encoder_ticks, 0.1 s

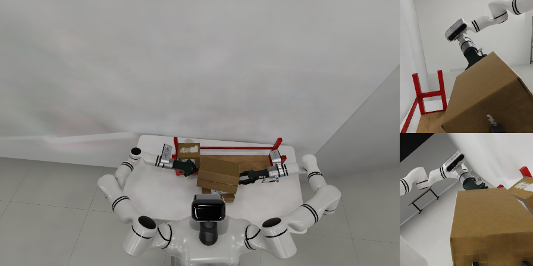R joints 34 60 -136 -54 -16 -92 103, 291 -171 308, -7 93 -35, 80 -16 -58, 62. L joints -45 -74 132 57 -156 -77 -250, 333 47 308, -10 -95 -31, -99 13 -9, 0. Camera -113 19 1331, 55 2 -83, 1 -100 -1
2432,2726,504,1433,1860,1006,3221,62,1539,1205,3545,2696,268,1174,-800,0

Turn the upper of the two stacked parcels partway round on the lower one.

2425,2693,520,1399,1933,987,3322,62,1484,1226,3546,2664,220,1097,-916,0
